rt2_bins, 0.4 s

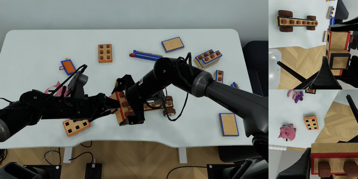R 204 44 242, -15 59 -80, -96 -28 -2, 95. L 197 70 267, 23 -76 -60, 15 -59 80, 44. Camera -3 6 854, 40 -1 -92, 0 -100 1

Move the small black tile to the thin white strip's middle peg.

0 128 128 128 128 128 128 116 128 125 126 128 129 128 143
